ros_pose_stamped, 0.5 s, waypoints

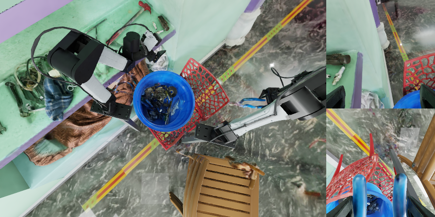R 245 -511 399, -5 6 -100, -96 -28 4, 57. L 371 118 507, 78 -54 -33, -61 -77 -18, 83. Camera -121 -15 1136, 25 4 -97, 25 -97 2
right_pose: {position: {x: 0.2454, y: -0.5109, z: 0.3987}, orientation: {x: -0.798, y: 0.602, z: 0.038, w: 0.006}}
right_gripper: {position: 0.0570}
left_pose: {position: {x: 0.3706, y: 0.1176, z: 0.5069}, orientation: {x: 0.750, y: -0.317, z: 0.568, w: 0.120}}
left_gripper: {position: 0.0833}

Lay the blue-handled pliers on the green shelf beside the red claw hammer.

right_pose: {position: {x: 0.3396, y: -0.3896, z: 0.4598}, orientation: {x: -0.829, y: 0.559, z: 0.003, w: 0.001}}
right_gripper: {position: 0.0158}
left_pose: {position: {x: 0.3259, y: 0.0410, z: 0.5357}, orientation: {x: 0.773, y: -0.310, z: 0.538, w: 0.131}}
left_gripper: {position: 0.0920}
